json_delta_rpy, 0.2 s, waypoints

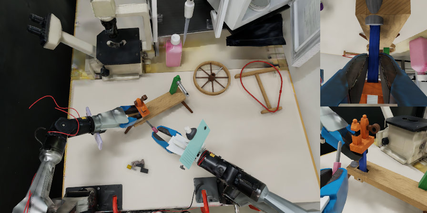R 218 -14 187, 61 76 -25, 78 -63 -1, 12. L 306 48 163, 30 -71 -63, 91 42 -4, 16. Camera 46 -24 984, 32 -1 -95, -7 -100 -1

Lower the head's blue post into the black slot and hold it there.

{"right": {"position": {"x": 0.0, "y": -0.1, "z": 0.1}, "rotation": {"roll": 0.1, "pitch": 0.0, "yaw": 0.0}, "grip": 0.00}, "left": {"position": {"x": 0.0, "y": -0.1, "z": -4.1}, "rotation": {"roll": 0.0, "pitch": 1.0, "yaw": 0.0}, "grip": 0.00}}
